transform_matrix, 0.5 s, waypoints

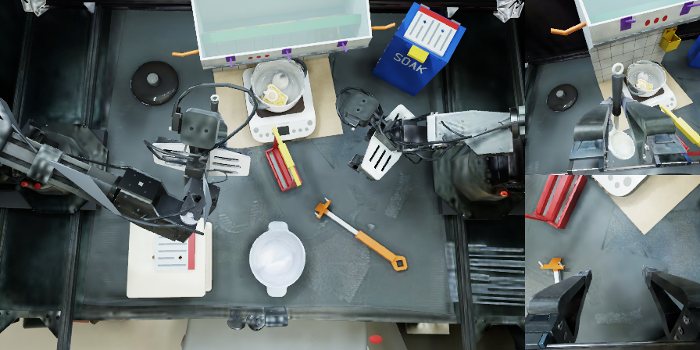R 30 -191 92, 11 33 -94, 83 -55 -10, 63. L 47 101 237, 88 -9 -46, -12 -99 -4, 8. Camera -177 14 870, 20 0 -98, 2 -100 0
right matrix: 0.547 0.830 0.106 0.030 0.770 -0.548 0.327 -0.191 0.330 -0.098 -0.939 0.092; gripper: 0.063
left matrix: 0.453 -0.122 0.883 0.047 -0.092 -0.992 -0.090 0.101 0.887 -0.040 -0.460 0.237; gripper: 0.008

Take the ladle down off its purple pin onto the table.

right matrix: 0.546 0.831 0.105 0.030 0.770 -0.547 0.329 -0.191 0.331 -0.099 -0.938 0.092
left matrix: 0.868 -0.056 0.493 0.045 -0.185 -0.959 0.216 0.208 0.460 -0.279 -0.843 0.125; gripper: 0.000
